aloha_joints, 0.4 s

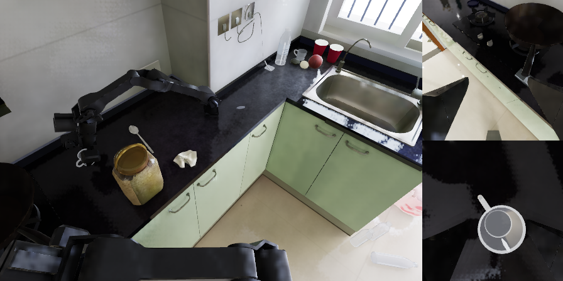R joints 27 144 125 -48 0 0, 513 -118 33, 35 18 -92, 46 -89 0, 81. L joints 0 69 73 -46 1 0, 345 380 280, 75 -2 -67, -2 -100 0, 86. Camera 23 465 792, -1 -65 -76, -100 3 -1
[-0.008, 1.209, 1.274, -0.796, 0.011, 0.007, 1.00, 0.475, 2.514, 2.183, -0.840, -0.005, -0.004, 0.94]

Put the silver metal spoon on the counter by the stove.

[-0.008, 1.209, 1.274, -0.796, 0.011, 0.007, 1.00, 0.478, 2.405, 2.120, -0.888, 0.001, 0.013, 0.99]
